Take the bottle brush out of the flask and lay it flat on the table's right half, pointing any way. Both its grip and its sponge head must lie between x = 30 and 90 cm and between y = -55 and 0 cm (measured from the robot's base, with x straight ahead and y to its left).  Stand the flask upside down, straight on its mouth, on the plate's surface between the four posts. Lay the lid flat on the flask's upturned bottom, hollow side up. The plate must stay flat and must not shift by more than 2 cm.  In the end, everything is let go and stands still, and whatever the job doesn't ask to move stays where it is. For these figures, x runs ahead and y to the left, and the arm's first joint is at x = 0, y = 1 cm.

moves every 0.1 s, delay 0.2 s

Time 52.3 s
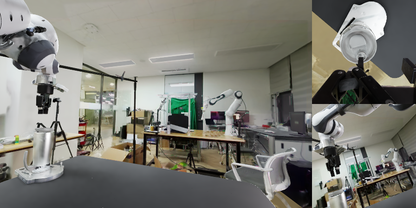C496 R331506437501600499540499408060e394446336

hold
hold
hold
hold
hold
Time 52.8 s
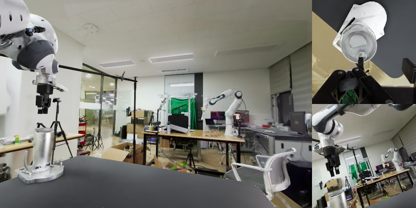C496 R331506437501600499540499408060e394446336

hold
hold
hold
hold
hold
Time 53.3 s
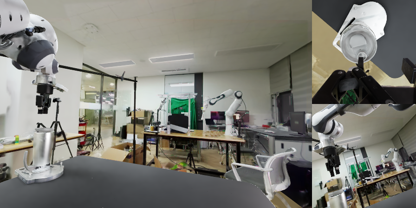C496 R331506437501600499540499408060e394446336

hold
hold
hold
hold
hold
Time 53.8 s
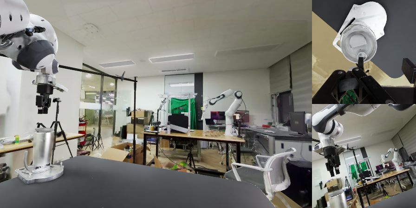C496 R331506437501600499540499408060e394446336

done
